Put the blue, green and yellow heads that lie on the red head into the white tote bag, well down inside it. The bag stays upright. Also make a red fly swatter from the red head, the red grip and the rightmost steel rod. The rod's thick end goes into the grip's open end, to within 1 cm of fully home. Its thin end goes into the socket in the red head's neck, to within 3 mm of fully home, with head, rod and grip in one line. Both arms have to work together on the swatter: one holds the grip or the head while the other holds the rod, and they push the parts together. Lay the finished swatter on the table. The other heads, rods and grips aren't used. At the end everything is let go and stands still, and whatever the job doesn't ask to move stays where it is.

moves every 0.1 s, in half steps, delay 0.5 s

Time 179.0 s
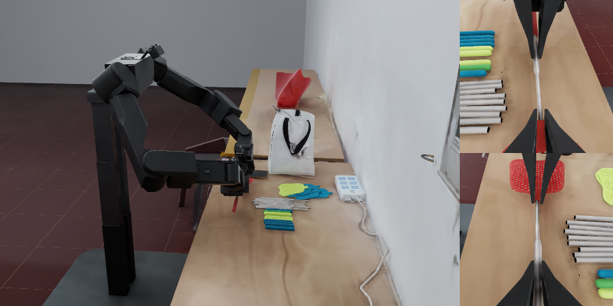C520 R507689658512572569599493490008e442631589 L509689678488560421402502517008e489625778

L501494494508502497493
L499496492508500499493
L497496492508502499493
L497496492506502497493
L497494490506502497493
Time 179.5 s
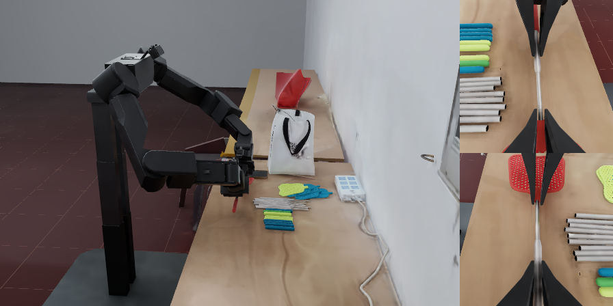C520 R507689658512572569599493490008e442631589 L509689678488565425401501517008e490624777

L497494492
L497494492
L497494494
L497494494
L497494494
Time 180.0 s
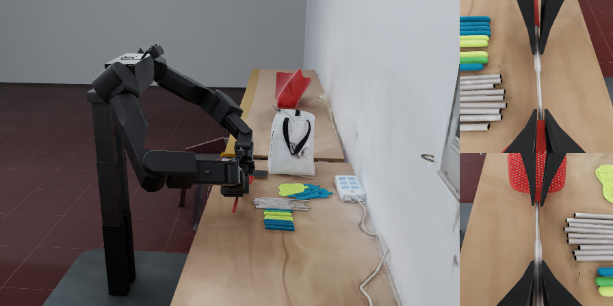C520 R507690658512572569599493490008e442631589 L509690677489570429401501516008e490623776

L498494496
L498496496
L498496496
L500498498
hold
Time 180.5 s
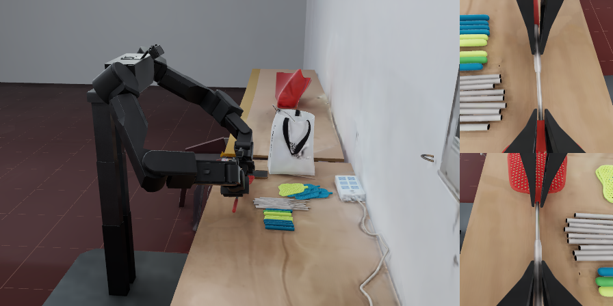C520 R507689658512572569599493490008e442631589 L509690677489570430401501517008e491623775

hold
R500500504 L500498496
R501500508 L499498492
R501500512 L499498490
R501500514 L499498488
R499500514 L499498488
R499500514 L499498490
R499500514 L499498492
R499500514 L499498492
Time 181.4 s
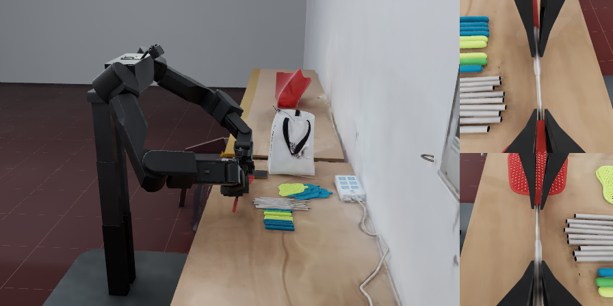C520 R507689658512572568599493490008e442631589 L509689676489571430401501517008e491623775

R499502514 L499498494
R499502512 L499500494
R499502510 L500500496
R499502510 L498500496
R499502508
R499502508
R499502508
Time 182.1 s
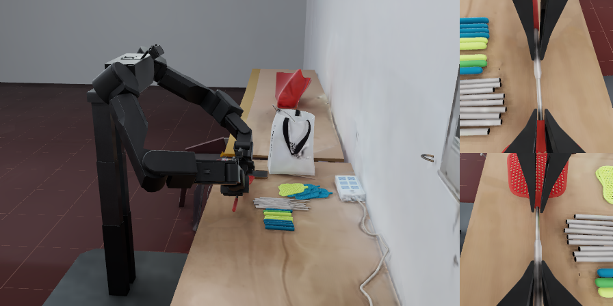C520 R507689658512572568599493490008e442631589 L509689675489571430401502517008e491623774

R499502508
R499502508
R499502508
R499502508
R499502508
R499502508
R499520508 L498520498500500502493
R499538506500500502493 L498538498500500504493
R499534508 L498536498
R493538507503500508493 L492538497
R491540507503500508493 L488538497500502504493
R491540507501500508493 L488540497
R491536507 L490534499
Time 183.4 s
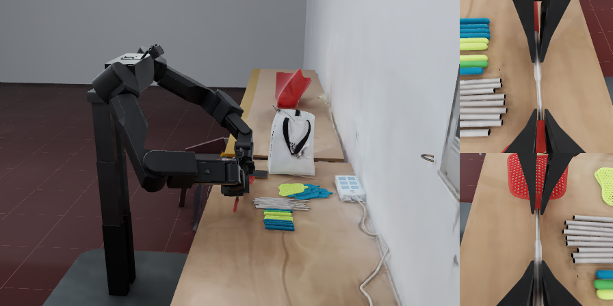C520 R509691659513572568599492490008e443632590 L510691675488570430401500517008e491623773

R491530507 L488530499502500504493
R491528507 L488530499
R491526507 L490526499
R491526507501500506493 L488526499
R491528507501498506493 L488526499
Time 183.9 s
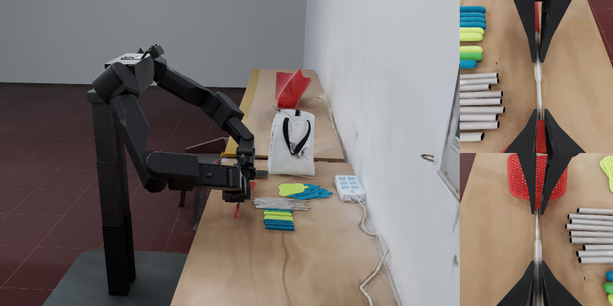C520 R509696658512571569599494489008e444633592 L510696675487570430401499517008e491625770

R491528507 L488526499
R491520507 L488520497
R493512507 L488514499
R494510505 L490510499
R494510505 L490510499
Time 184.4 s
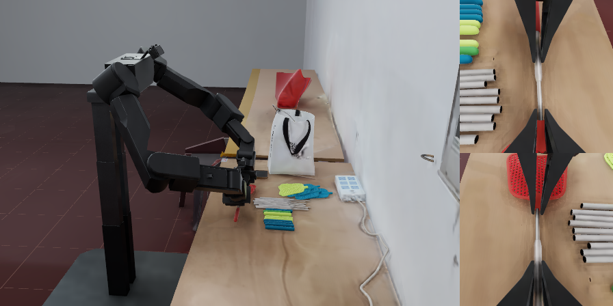C520 R509700659511571569599495489008e445634593 L510700675487570430401498517008e491626768

R494510505 L488510499
R492510505 L488510497
R494508505 L490508497
R496506504 L492506497
R496506504 L492506497
R496506504 L492506497
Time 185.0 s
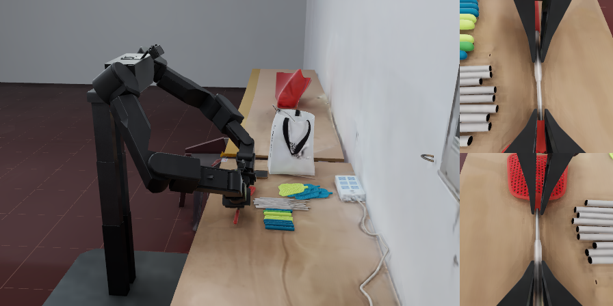C520 R508702659510571569599496490008e445635594 L510701675487571430401498517008e491627767

R496506504 L492506497
R496506504 L492506499
R496506504 L492506497
R496506504 L492506497
R496506504 L492506497
R496506504 L492506499
R496506504500500502519 L492506499500500502519
R496506504500500502519 L492506497500500502519
R496506502500500502515 L492508501500502502516
R496510478494502503500 L502512518
R497510466494504503500 L513512525504496500500
R497508474 L512510521
R498506484 L510508519
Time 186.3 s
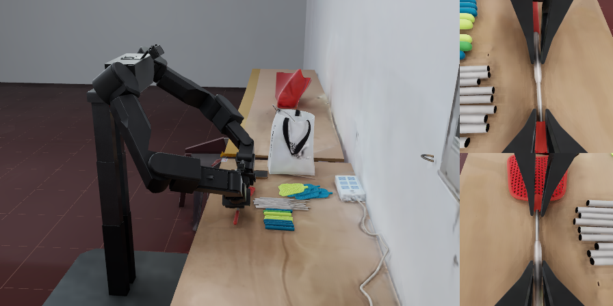C520 R508701663509569571600496491024e446635595 L508701672485569429402497519025e490627766

R497506494 L507506513
R498504496 L505502506
R498504496 L504502504
R500502496 L502502504
L504502504
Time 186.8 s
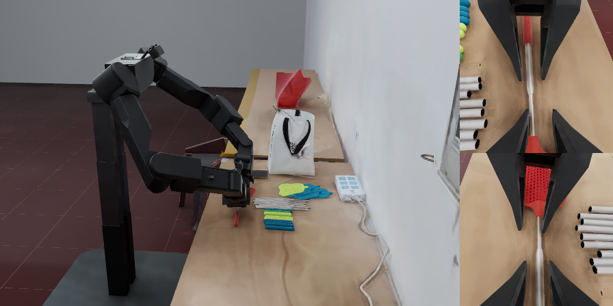C520 R508701661509570570599496491024e446635595 L508701673484569429402497519026e490628765

L502502504
hold
hold
hold
hold
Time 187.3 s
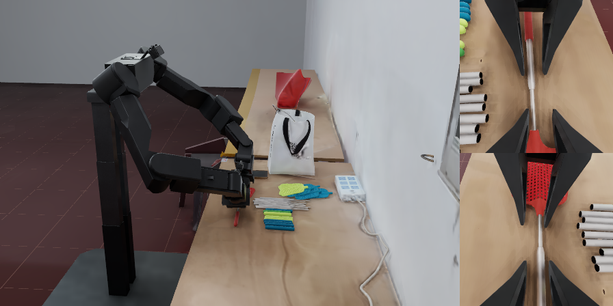C520 R508702661509571570599497490024e446635595 L508702673485569430402497518026e490628766

R500482500 L500482500
R500462500 L500462500
R501438494500498496506 L498434502498500500506
R506420495501498494506 L496412498494504499506
R507400485501498494519 L500384504492506497518
R508384477501496492516 L502374516494504497515
R513374469499496488524 L500370522496504496523
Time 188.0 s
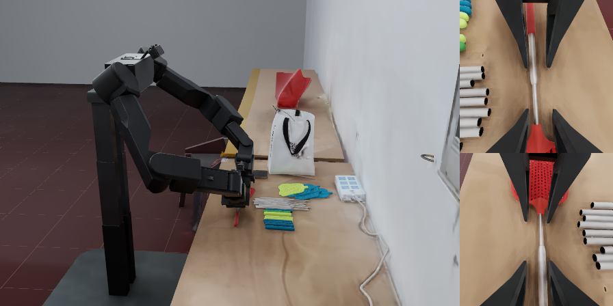C520 R507699659508572569599499489025e444633593 L509701676486572432401496516027e490626770

R511374467499498490516 L494370523494506497516e500456558
R507420485499496492509 L492412505494508497509e497476532
R504466502499494494500 L489454491492506499500
R497496514 L487486487
R500496516 L487488487
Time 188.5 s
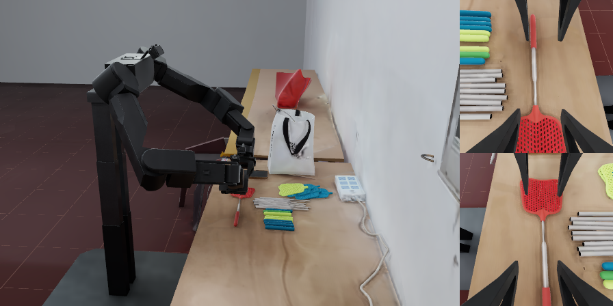C520 R506680654508571570599500488050e441627586 L510681682486572432401495515051e491620779

R502494516 L487488487
R502494516 L487488487
R501496512 L489488489
R501496508 L493490493
R500496504 L498494496
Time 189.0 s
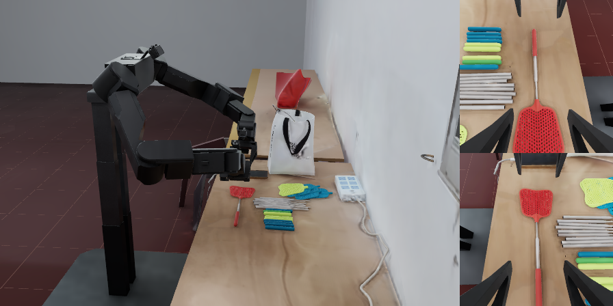C520 R506670649510571570599498488058e440620582 L511671685487571431401497516060e491616785

R500496504 L500496496
R502496502
hold
hold
hold
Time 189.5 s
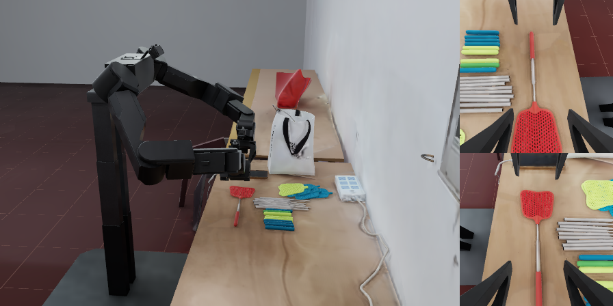C520 R506670651509571570599498489058e441621582 L510670684486570430402497517060e491616785

hold
hold
hold
hold
hold
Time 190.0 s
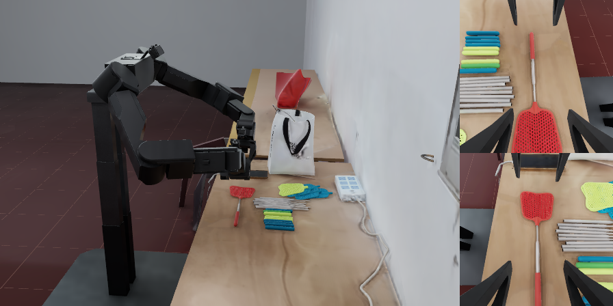C520 R507670651509571570599497490058e441621582 L510670683486570430402497517060e491615785

hold
hold
hold
hold
hold
hold
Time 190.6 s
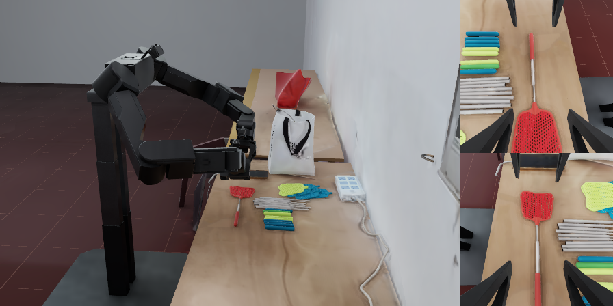C520 R507670651509571570599497490058e441621582 L510670683486570430402497517060e491615785

done
